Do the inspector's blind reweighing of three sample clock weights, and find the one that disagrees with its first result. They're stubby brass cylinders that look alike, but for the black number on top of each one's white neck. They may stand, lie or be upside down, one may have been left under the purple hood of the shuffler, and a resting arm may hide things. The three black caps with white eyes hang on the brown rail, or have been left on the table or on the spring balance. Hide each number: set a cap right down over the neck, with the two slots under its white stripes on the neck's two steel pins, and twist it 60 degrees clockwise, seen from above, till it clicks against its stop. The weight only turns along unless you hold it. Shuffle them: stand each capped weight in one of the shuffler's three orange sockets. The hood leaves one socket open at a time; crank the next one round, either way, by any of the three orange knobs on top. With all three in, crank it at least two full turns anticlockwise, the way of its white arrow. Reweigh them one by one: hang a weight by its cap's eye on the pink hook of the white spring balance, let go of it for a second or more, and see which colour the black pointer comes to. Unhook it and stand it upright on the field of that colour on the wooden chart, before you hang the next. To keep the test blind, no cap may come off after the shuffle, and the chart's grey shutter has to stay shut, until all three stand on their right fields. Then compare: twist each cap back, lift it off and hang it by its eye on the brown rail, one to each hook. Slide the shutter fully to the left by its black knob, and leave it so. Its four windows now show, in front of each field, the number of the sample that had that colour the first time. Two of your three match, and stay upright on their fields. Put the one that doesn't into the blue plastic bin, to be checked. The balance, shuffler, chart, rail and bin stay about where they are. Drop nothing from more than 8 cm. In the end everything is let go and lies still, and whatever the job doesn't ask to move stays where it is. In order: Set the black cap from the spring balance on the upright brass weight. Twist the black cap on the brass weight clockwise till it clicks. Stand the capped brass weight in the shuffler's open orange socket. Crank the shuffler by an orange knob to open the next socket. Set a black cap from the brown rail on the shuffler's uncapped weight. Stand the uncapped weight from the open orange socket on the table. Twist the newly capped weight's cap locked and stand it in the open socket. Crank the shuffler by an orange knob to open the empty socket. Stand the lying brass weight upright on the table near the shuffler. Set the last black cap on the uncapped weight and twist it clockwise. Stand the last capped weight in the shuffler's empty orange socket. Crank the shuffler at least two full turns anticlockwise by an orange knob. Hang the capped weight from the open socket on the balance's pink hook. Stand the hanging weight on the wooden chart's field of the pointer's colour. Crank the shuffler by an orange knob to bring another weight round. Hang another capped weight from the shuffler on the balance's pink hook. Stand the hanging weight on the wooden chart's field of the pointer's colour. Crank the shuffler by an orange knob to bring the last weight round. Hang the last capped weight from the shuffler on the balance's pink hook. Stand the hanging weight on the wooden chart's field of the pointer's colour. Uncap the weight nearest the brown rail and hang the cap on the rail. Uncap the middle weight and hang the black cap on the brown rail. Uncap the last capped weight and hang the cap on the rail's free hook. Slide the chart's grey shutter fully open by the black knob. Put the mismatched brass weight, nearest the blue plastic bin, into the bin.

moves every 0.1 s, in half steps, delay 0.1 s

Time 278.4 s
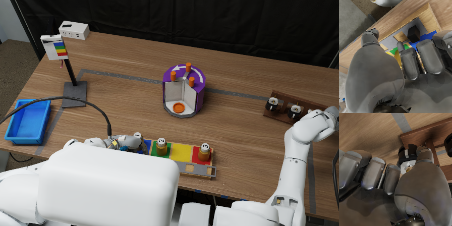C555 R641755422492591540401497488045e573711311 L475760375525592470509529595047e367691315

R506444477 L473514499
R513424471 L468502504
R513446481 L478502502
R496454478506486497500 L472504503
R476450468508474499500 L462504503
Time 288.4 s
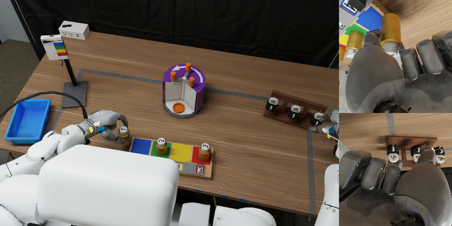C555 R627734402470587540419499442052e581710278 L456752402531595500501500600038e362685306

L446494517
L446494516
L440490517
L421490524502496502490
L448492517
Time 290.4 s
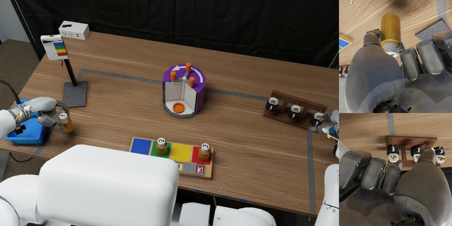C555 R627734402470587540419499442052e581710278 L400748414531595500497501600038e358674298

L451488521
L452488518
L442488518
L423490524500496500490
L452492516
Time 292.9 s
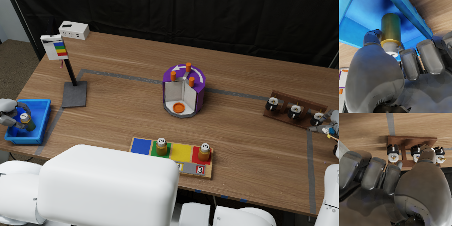C555 R627734402470587540419499442052e581710278 L358763424530595502492500600037e371681341

L496506503
L496504501
L496504501
L496504501
L496504501
L496504501
L496504501
L498504500
L498502500
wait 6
L500500500500500500521
L500500500500500500521
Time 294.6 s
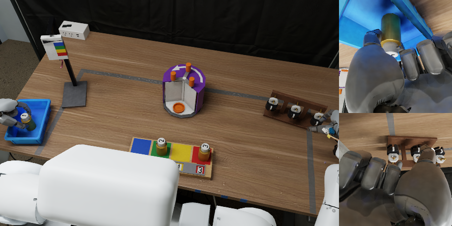C555 R627734402470587540419499442052e581710278 L358764425530595503492500600037e372681341

L500500500500500500518
L505494503
L505494503
L505496503
L502496502
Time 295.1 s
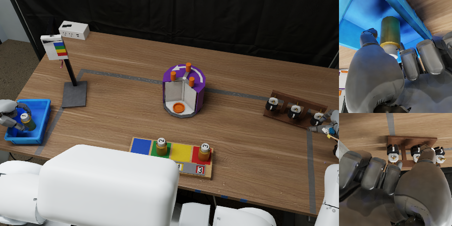C555 R627734402470587540419499442052e581710278 L357764424529596502491501600053e372681342

L498452502499504496500
L500452500500500500500
L488424510504498501500e530408602
L498450498501496504500e546388626
L501414516506492497500e526358601
L503392520507494495500e500346557
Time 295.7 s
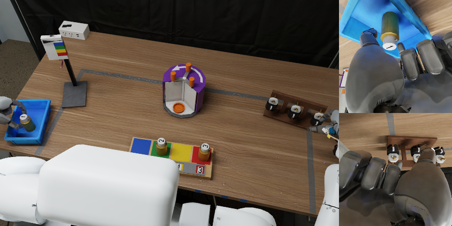C555 R627734402470587540419499442052e581710278 L354757421527596498494503600053e373670350

L501374520509494492500e478346516
L500362524510496490500e466356482
L505392530510496490500e472404477
L509428539515496491500e487456486
L507476517508500497500
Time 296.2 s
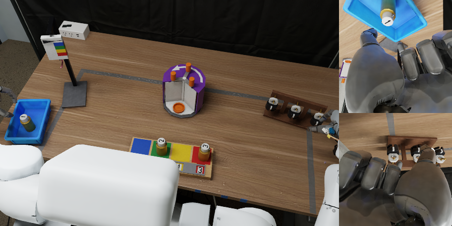C555 R627734402470587540419499442052e581710278 L353738423528596501492501600053e370647353

hold
L502496502
hold
hold
hold
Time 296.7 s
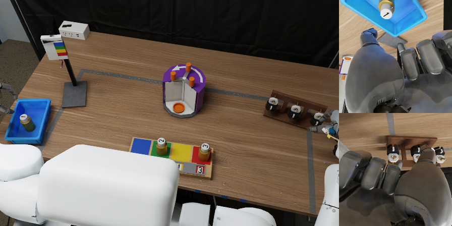C555 R627734402470587540419499442052e581710278 L354737424529596502492500600053e369646353

hold
hold
hold
hold
hold
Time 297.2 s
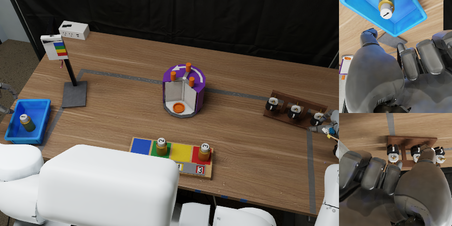C555 R627734402470587540419499442052e581710278 L354737424529596502492500600053e369646353

hold
hold
hold
hold
hold
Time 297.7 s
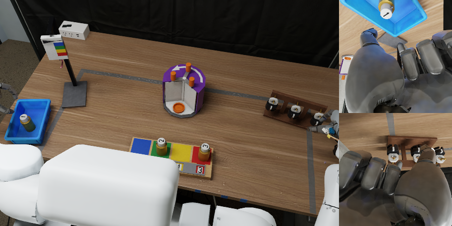C555 R627734402470587540419499442052e581710278 L354737424529596502492500600053e369646353

hold
hold
hold
hold
hold
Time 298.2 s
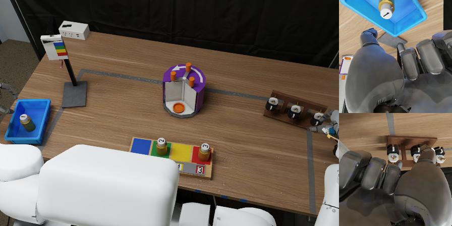C555 R627734402470587540419499442052e581710278 L354737424529596502492500600053e369646353

done
